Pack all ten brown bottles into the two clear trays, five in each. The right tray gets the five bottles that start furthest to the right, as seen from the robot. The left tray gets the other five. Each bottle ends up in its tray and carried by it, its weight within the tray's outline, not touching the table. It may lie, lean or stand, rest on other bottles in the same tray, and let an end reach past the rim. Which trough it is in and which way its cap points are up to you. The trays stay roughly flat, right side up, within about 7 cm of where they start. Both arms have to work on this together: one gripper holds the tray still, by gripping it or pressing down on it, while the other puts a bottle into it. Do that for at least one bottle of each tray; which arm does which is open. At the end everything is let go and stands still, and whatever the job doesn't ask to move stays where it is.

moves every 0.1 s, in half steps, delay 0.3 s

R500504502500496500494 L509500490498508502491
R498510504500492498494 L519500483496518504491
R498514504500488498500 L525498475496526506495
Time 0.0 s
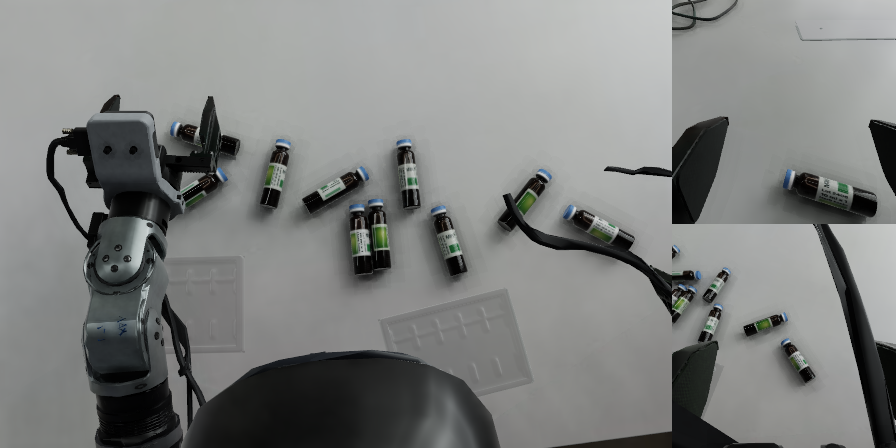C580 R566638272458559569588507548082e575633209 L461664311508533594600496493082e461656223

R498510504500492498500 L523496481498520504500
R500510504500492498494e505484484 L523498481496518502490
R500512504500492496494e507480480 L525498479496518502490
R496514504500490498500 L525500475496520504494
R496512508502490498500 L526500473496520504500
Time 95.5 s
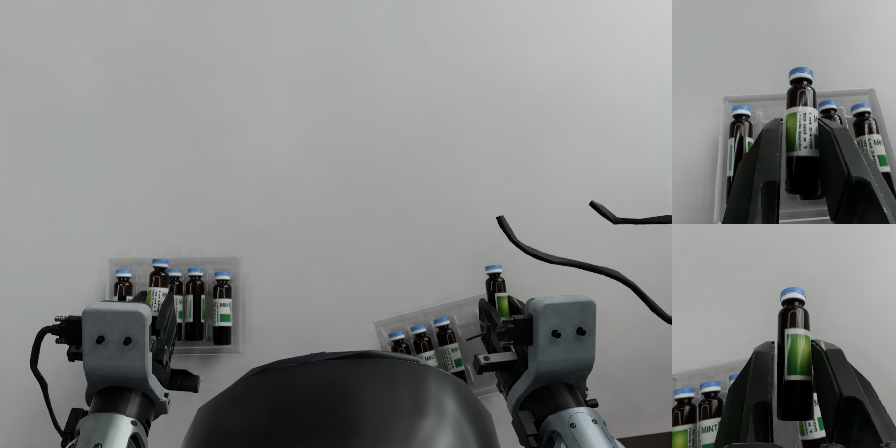C580 R535670264481564575597521507018e576623200 L459670266507560580600500490018e425617205

R491498483500494506490 L488498499502496500490
R493498486500496504490 L490498501
R493500488500496504490 L492498502
R493500486500496504490 L494496502504498500490
R493500486500496504490e508488506 L494496500
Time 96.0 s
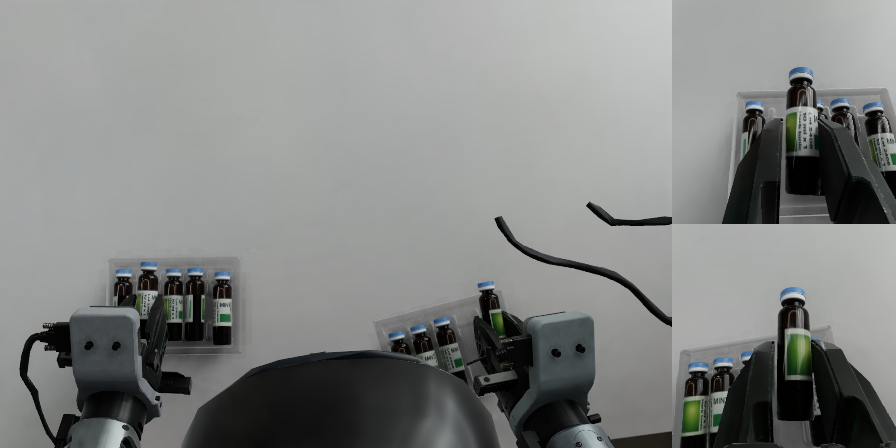C580 R534670260475563573596524513018e577619199 L457670266505559581600500494018e424616205

R495500486500496502490e510488509 L494496502504496502490
R495500486500496502490 L496498502
R495498490500498504490 L496498502
R495500488 Le498496506
R495500486498496504490 L496500498500498500490
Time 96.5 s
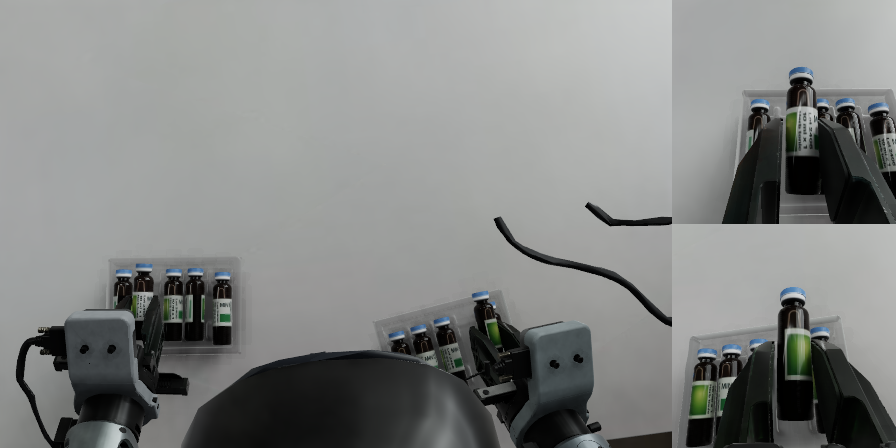C580 R532670258471562572595525517018e578617200 L456670266504558581600500496018e425616205

R495500486 L496500498
R493500486498496504490
R493500488 L496500500
R495500486500496504490 L496500500502496500490
R495500486
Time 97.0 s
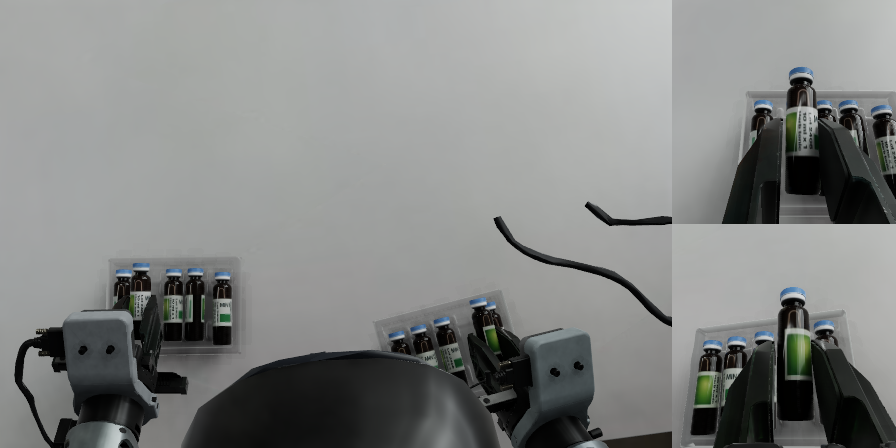C580 R532670256468562572595526520018e579616200 L455670266502557582600500497018e425616205

R497500488e506492506
R494498492e506494508
R498498494
R498500494
R498498496
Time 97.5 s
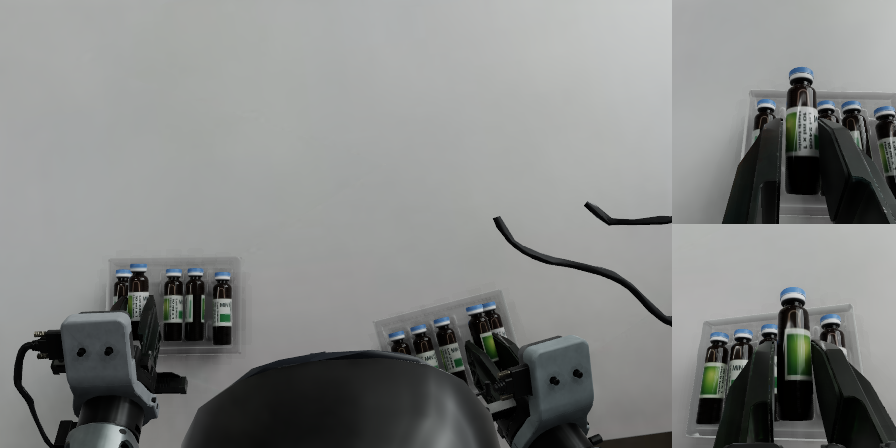C580 R531670255466561571594526523018e579615200 L455670266501557582600500499018e425616204

R498500494
R498500496
hold
hold
hold
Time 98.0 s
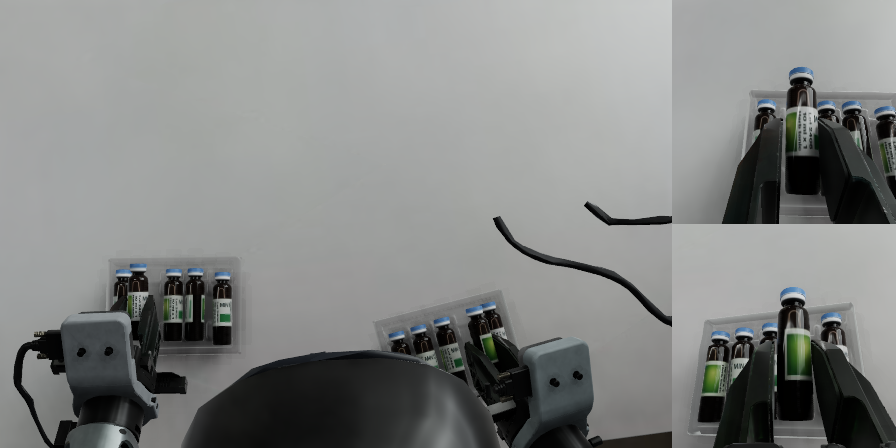C580 R531670254466561571594527522018e579615201 L455670266501557582600501499018e425617204

hold
R500510500498498500490 L500512500
R500522500 L502524500
R500522500 L502524498
R500524496 L500522496
R500520496 L500520496
R500518498 L500516498
